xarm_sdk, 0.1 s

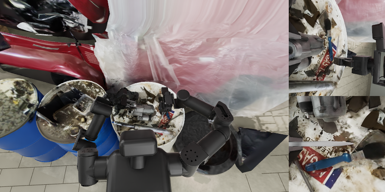R 403 -179 100, 3 9 -100, 1 -100 -9, 8. L 441 30 167, 4 -81 -58, -100 -4 0, 36. Camera -120 -28 1176, 53 -2 -85, -4 -100 -1
right.set_servo_cartesian([403.1, -178.5, 99.6, -175.0, -1.9, 0.6])
right.set_gripper_position(65)
left.set_servo_cartesian([441.3, 30.1, 167.3, 180.0, -54.6, -87.5])
left.set_gripper_position(286)

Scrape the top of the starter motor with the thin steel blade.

right.set_servo_cartesian([406.5, -180.7, 70.0, -178.1, -0.9, 0.2])
right.set_gripper_position(0)
left.set_gripper_position(197)
